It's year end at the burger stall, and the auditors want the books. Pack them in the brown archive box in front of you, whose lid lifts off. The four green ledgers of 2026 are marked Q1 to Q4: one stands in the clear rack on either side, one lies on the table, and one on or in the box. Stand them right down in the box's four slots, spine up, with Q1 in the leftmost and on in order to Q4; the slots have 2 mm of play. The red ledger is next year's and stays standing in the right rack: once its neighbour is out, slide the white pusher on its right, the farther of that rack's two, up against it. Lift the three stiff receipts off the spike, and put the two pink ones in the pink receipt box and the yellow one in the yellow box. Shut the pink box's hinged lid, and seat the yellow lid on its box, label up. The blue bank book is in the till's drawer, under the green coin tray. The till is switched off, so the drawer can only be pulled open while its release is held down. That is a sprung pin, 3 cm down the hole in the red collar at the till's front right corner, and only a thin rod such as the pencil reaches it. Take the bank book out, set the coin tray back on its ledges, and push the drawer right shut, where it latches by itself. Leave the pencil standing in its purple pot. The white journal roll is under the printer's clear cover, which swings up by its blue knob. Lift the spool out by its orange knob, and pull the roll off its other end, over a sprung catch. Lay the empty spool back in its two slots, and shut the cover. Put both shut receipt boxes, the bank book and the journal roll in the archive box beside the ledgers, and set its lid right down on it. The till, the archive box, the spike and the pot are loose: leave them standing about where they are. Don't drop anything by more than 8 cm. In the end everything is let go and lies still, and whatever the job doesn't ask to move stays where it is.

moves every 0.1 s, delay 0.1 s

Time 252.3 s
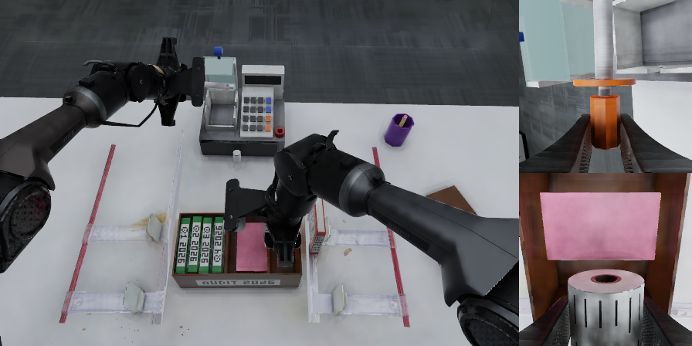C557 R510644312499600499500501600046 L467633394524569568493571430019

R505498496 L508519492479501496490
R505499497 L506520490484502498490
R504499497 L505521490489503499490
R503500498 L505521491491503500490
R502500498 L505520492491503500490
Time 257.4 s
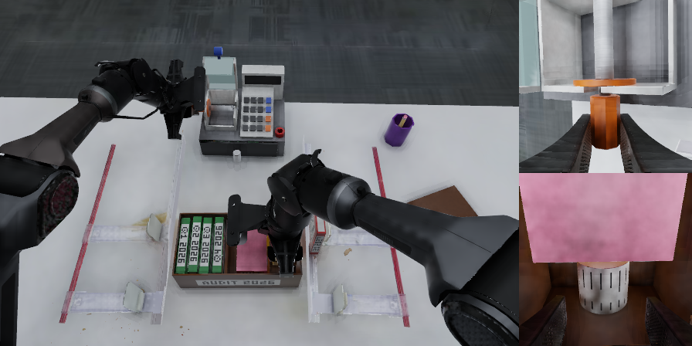C557 R512650311506600502500498600054 L468650392531582548497551414019

R501465499
R502462497503501503500
R503458495505502504500
R503460495505502504500
R506461494508504506481
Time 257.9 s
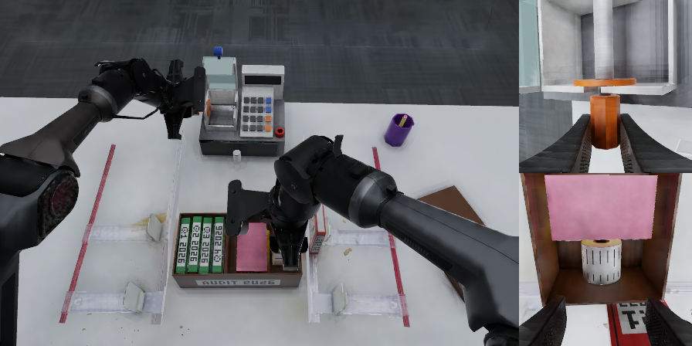C557 R513636310502600507501493600054 L468650392531582548497551414019

R509462493511506508481
R514471505514511509490
R516482518516514510500
R516494533515516509500
R516501540514516508500
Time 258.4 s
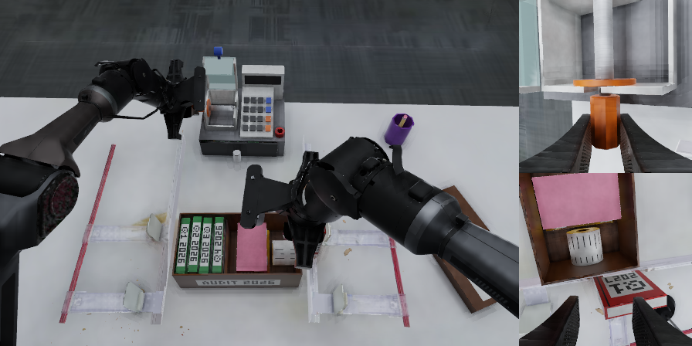C557 R517628312495598521514479597036 L468650392531582548497551414019

R515503540512514507500
R517506540511513507500
R520509540510513506500
R521510540510513506500
R523509539511513506500
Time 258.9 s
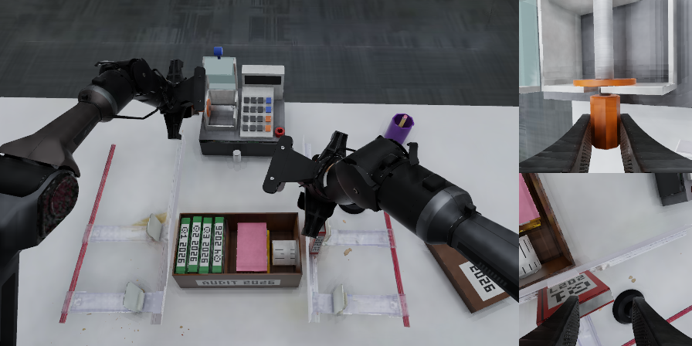C557 R525632329493592539537466587036 L468650392531582548497551414019

R525508538511513506500
R527508537511513506500
R529507536512513506500
R531507534512512507500
R531506532512512507500
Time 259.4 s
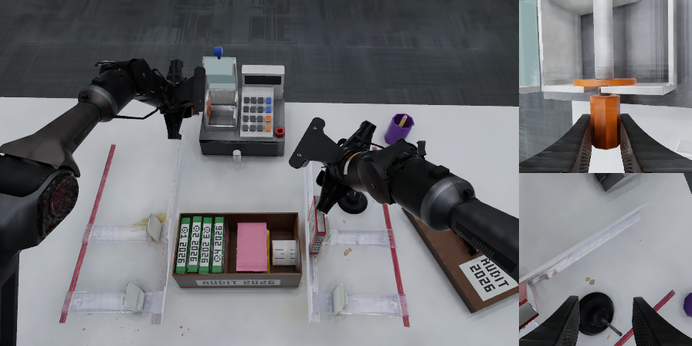C557 R535636342494586551552459575036 L468650392531582548497551414019

R533505530512512507500
R534505529512512508500
R534504526512511508500
R536504524513511508500
R538503522514511509500
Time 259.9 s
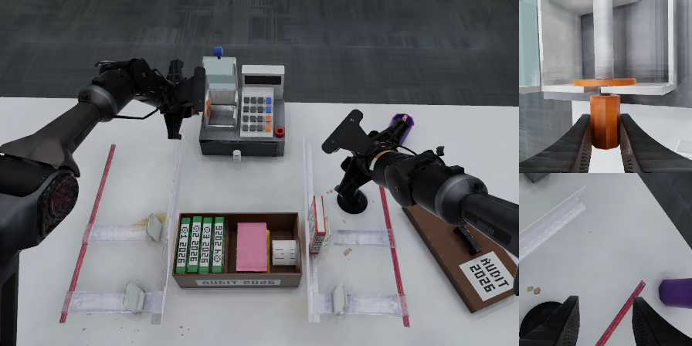C557 R549640353496577564567454558036 L468650392531582548497551414019

R535502519513510508500
R537501515513510510500
R539500513514510510500
R534499510512509510500
R533498511513508510500
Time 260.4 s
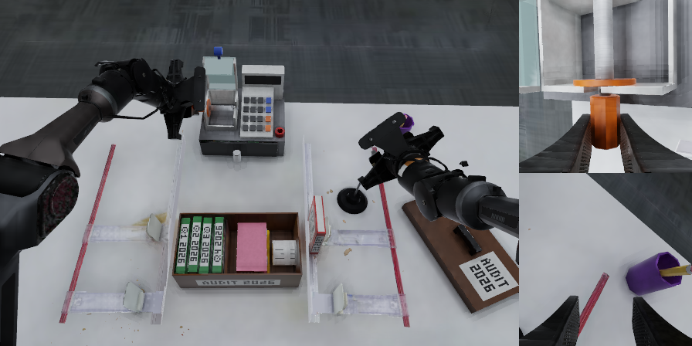C557 R566643359499563577582456537036 L468650392531582548497551414019

R532496512514508510500
R528496511513507510500
R519494515510505507500
R511494518507504505500
R507493520506503503500
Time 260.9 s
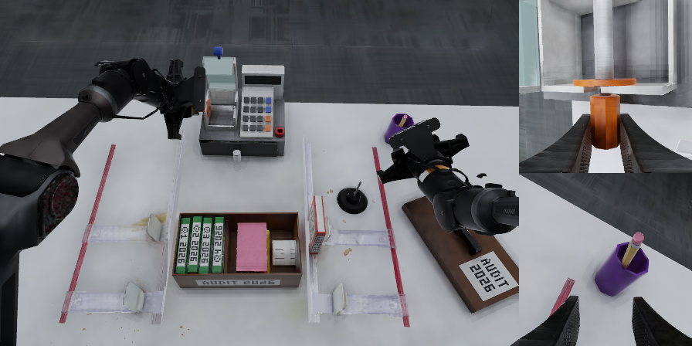C557 R575644363499554584589461525036 L468650392531582548497551414019

R507491519506502503500
R506491517505502503500
R506491515505502503500
R506492513504502502500
R506492513504502501500
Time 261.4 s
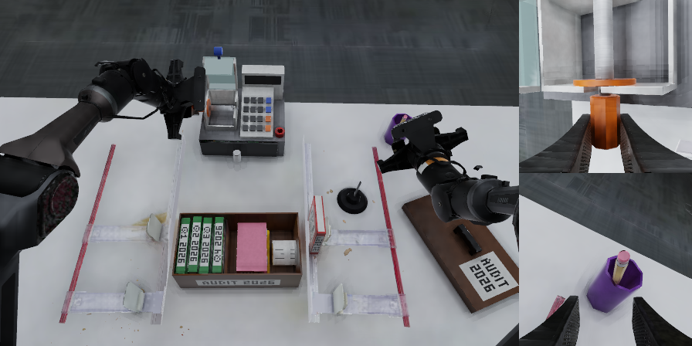C557 R576644368499550586591464522036 L468650392531582548497551414019

R506492513504502501500
R505492511504502501500
R504492508504502501500
R504492506503502501500
R503492505503501501500
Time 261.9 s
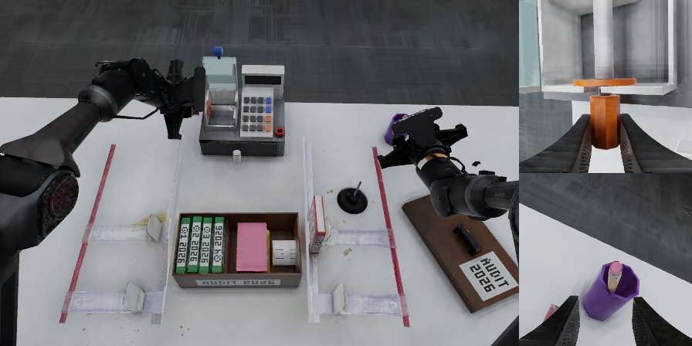C557 R577644371500549587591464521036 L468650392531582548497551414019

R503492505503501500500
R503492504
R503493504
R502495502
R502497501
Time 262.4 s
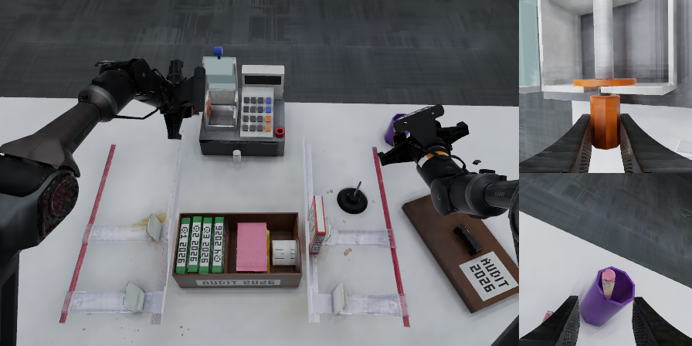C557 R577642372500547588591464519036 L468650392531582548497551414019

hold
hold
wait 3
R500504509 L500500500499500500516
R499508518501501500500 L500500500500500500516
R499510520 L500499500500500500512
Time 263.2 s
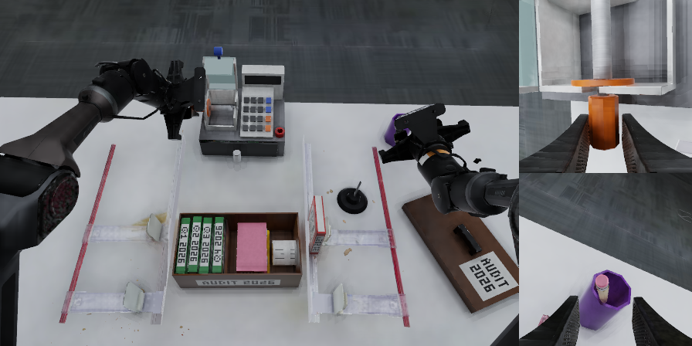C557 R579642374501546589592464518036 L468653391531583546497549413033

R498512518 L501493503
R496509513 L497481497
R496508509 L493471490
R497507506 L490462484
R497507504 L487459482
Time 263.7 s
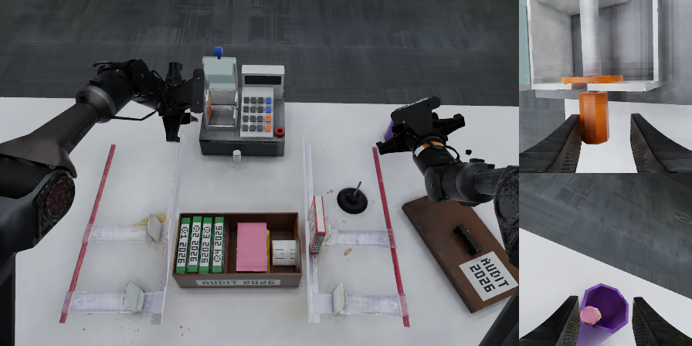C557 R579645380502545589592464516036 L467648388531583546497549413034

R496506502 L489458485503496496500
R496506501 L491457489504492493500
R496505500 L498463497504486488500
R496505500 L504468505505482485500
R496505500498499499464 L507472510505479483500
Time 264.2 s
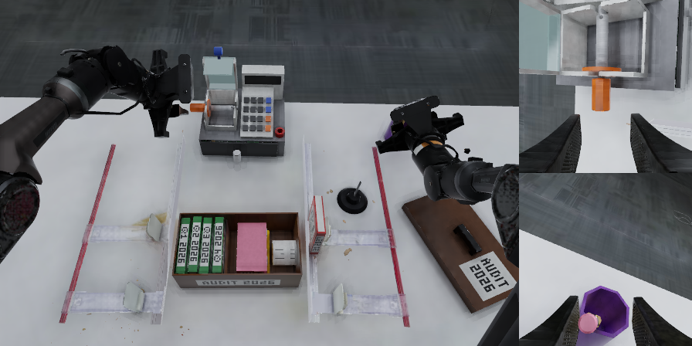C557 R579645380502545589592464516036 L465635383532580551509550414034

R496505500498499499464 L510474511505479482500
R497505499498499500478 L511473510505479482500
R499504499499500500493 L512473510506480482500
R500504499499500500493 L512473510506479482500
R500503499499500500493 L511474510506479482500
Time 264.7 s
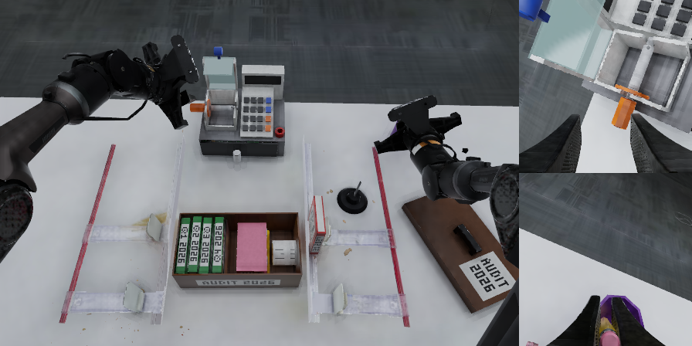C557 R578645381502545589591463517007 L468630386533572561540548422034

R500503499 L511474510506480482500
R500503499 L510475510506480483500
R500503499 L510476510506480483500
R500503499 L510476510506480483500
R500503499 L510477509506481483500
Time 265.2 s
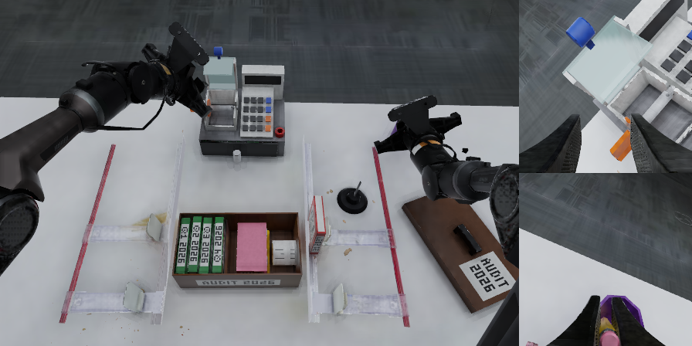C557 R578645381502545589591463517007 L473625389528564572569539439034

R500502499 L510478509507482483500
R500502499 L510479509507483484500
R500502499 L510481509506483484500
R500502499 L511483509506483484500
R500502499 L512484509506483483500
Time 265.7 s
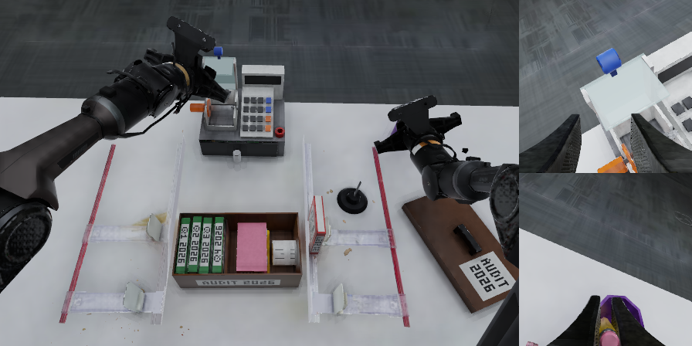C557 R578645381502545589591463517007 L476620392518555581589526463034

R500502499 L511485508505483484500
R500502499 L509487507504485485500
R500502499 L508488507504487488500
R500502499 L507489506504488488500
R500502499 L507489506504488489500
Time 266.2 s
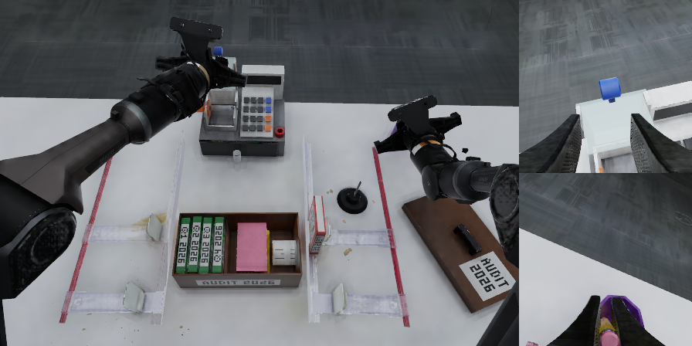C557 R578645381502545589591463517007 L479618394509549587598510484034

L507489506503487488500
L505489505503491492500
L502490503502495496500
L501491502502498498500
L500492502
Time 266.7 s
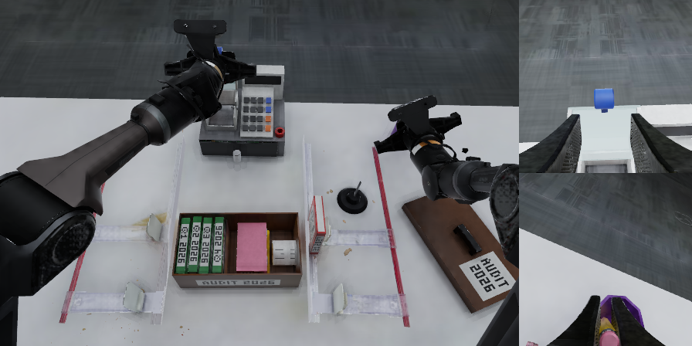C557 R578645381502545589591463517007 L481617395502547588600500497034

L500492502
L501492502
L501493502
L500495501
hold
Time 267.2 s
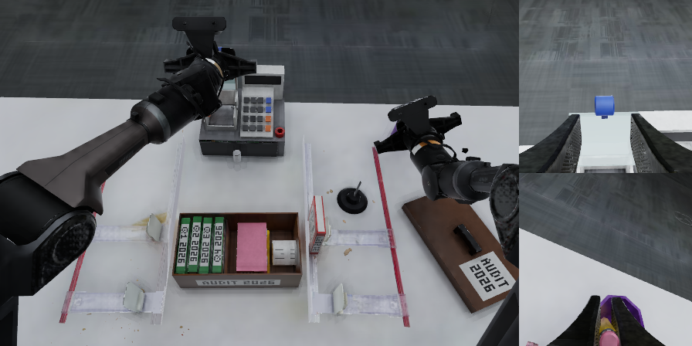C557 R578645381502545589591463517007 L481616396502546589600499498034

hold
R499489498
R498478496
R497467494
R495457495
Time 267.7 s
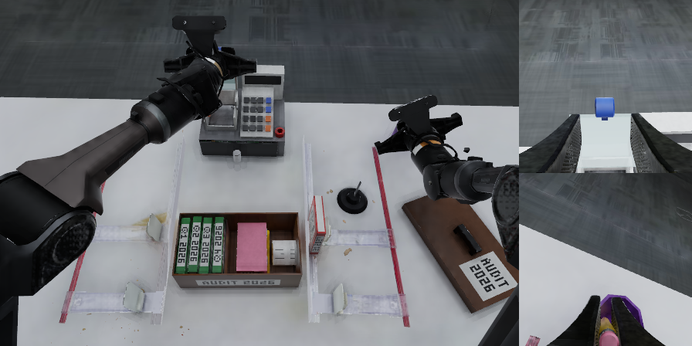C557 R578645379502549587592464518007 L481615396502545589600499498034

R495448498504499500494
R494442500506499500494
R496452503507499500494
R497462505507499500494
R498469507508499500494
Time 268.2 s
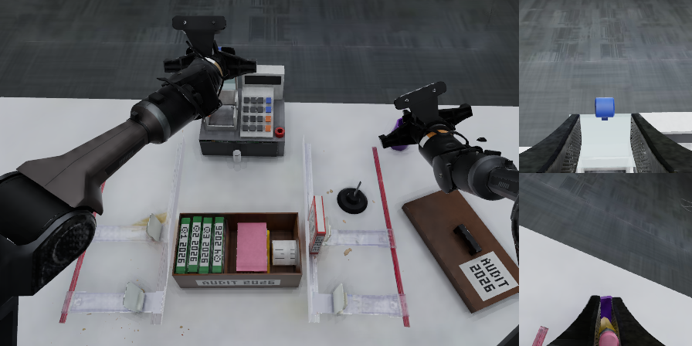C557 R577636376502552585592465519007 L481615396502545589600499498034

R498471508508499500494
R498470508508499499494
R498470508508499499494
R498475507507499500494
R499484505505499500494
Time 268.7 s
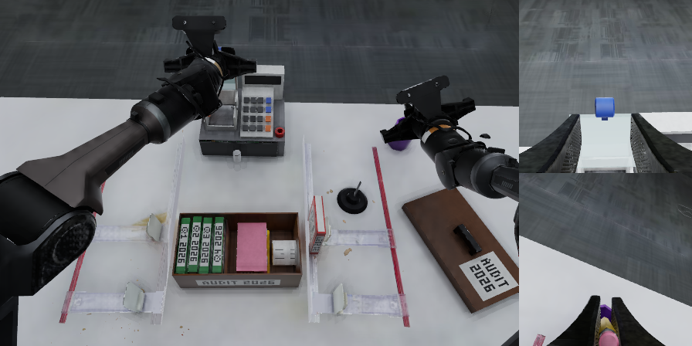C557 R577631377502548587592464518007 L481615396502545589600499498034

R499492503
R499496501
R500497501
hold
hold
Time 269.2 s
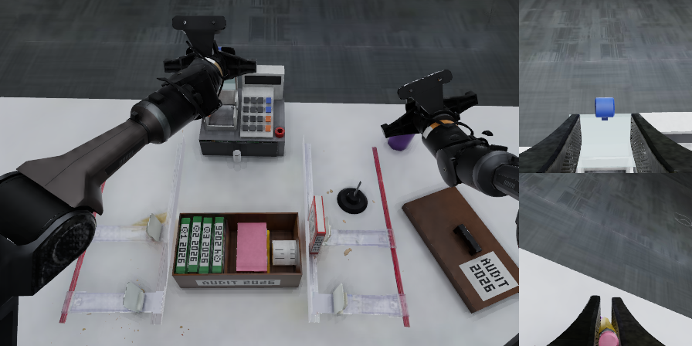C557 R577629378501546589591464518007 L481615396502545589600499498034

hold
R499497514494503497494 L501504509
R498493528489506495494 L501508517
R498498524488506495494 L502508516
R488506518484503498494 L499510514
R477510516480500500494 L497509514
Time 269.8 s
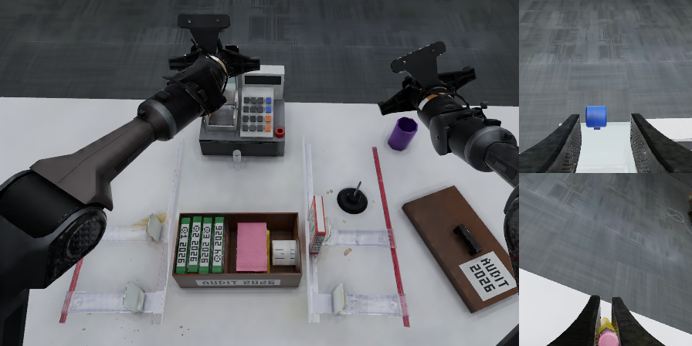C557 R575623387508551585590460516007 L483617399503545589600499497034

R477510514481499501494 L497506512
R469508508482495502494 L497505510
R464508504482493503494 L497505508
R463508502483492503494 L496504507
R459507498484490504494 L496504507
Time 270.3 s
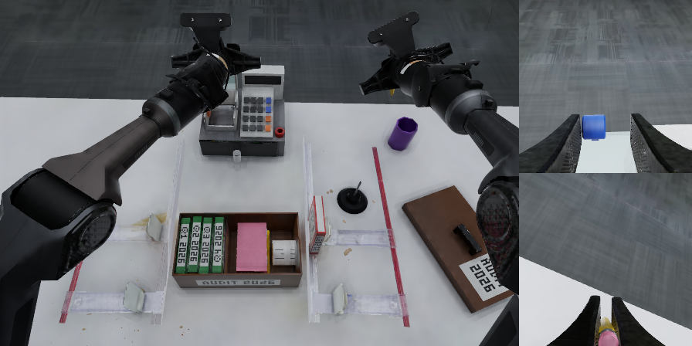C557 R564621392503566575590465527007 L483618402504545589600499497034

R457506495485489505494 L496504506
R459507493486489504494 L496504506
R457507491487487504494 L496504504
R456507489487486504494 L496504504
R460508489488487504494 L496503503
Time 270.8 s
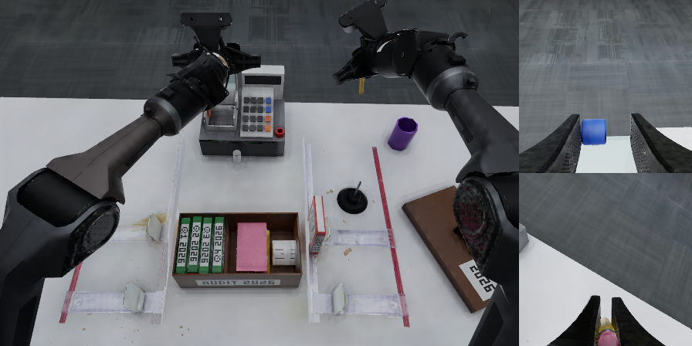C557 R548618392489576565586475544007 L483619403504545589600499497034

R459509486489485504494 L496503503
R457509484489484505494 L496503503
R462510485490485504494 L496502503
R460511484491485504494 L497502502500500500478
R458512482491483505494 L498501501500500500478
